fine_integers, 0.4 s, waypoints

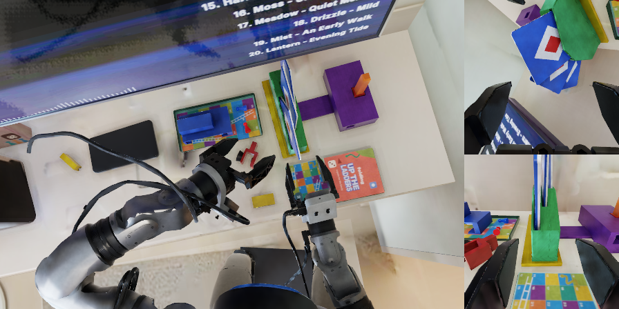R 282 -47 59, 96 27 -2, 27 -96 0, 53. L 289 46 163, 61 -61 -51, 43 79 -44, 80. Camera 156 -6 850, 18 12 -98, 3 -99 -12
28201,-4720,5870,-21020,-2846,-20506,5331,28895,4562,16305,2771,21864,-7773,8040

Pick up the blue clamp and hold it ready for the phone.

28216,-4700,5885,-21009,-2846,-20507,5438,32080,11232,11694,-717,24781,-2798,8180
